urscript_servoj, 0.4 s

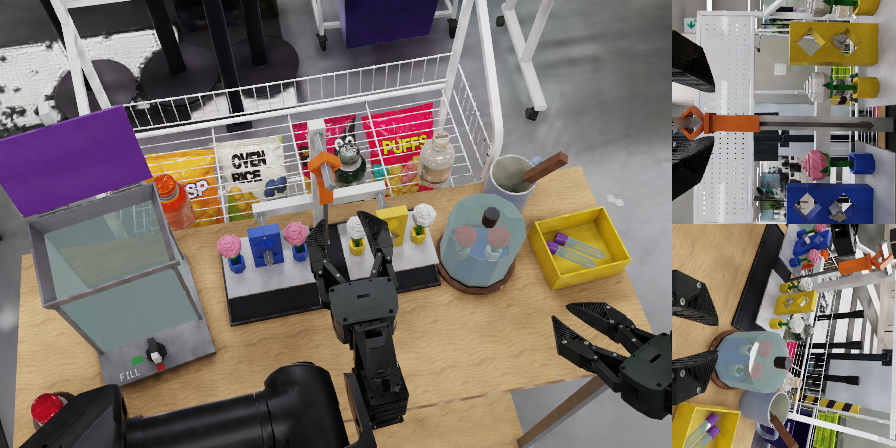R joints 28 -37 -39 -149 -56 65 11, 412 -274 259, 78 38 -49, 43 -90 0, 26. L joints -68 27 -95 -111 -108 7 -86, 576 -2 317, 99 2 -10, -2 100 -1, 45. Camera 152 77 1088, 47 -8 -88, -17 -99 0
servoj([0.4862, -0.6492, -0.6776, -2.6078, -0.9736, 1.1406, 0.1837]) # right
rq_move(185) # right
servoj([-1.1928, 0.4664, -1.6664, -1.9325, -1.8796, 0.1145, -1.4973]) # left
rq_move(133) # left

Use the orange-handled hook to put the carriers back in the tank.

servoj([-1.0939, 0.4859, -1.5470, -1.9406, -1.9353, 0.0146, -1.4750]) # left
